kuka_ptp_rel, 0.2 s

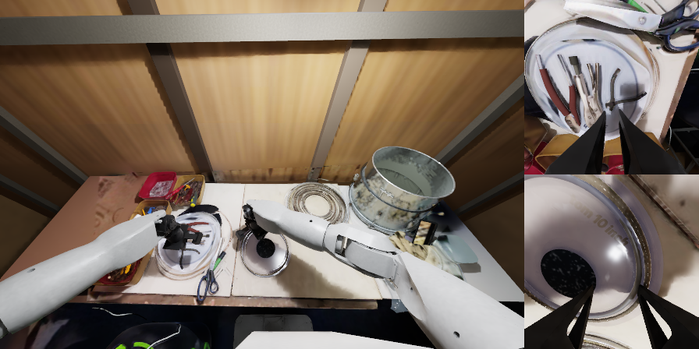R joints -44 -8 81 62 36 -20 78, 493 90 20, -12 -10 -99, 80 58 -15, 66. L joints 19 71 -54 -102 -15 22 60, 411 415 109, 0 0 -100, -100 8 0, 19. Torso joints -100. Base. Camera 156 62 861, 66 1 -75, 0 -100 -1

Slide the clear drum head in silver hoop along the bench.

R: PTP_REL {A1 0.03, A2 0.03, A3 0.07, A4 0.04, A5 0.07, A6 0.03, A7 -0.07}
R: GRIP(64.9)
L: GRIP(19.6)
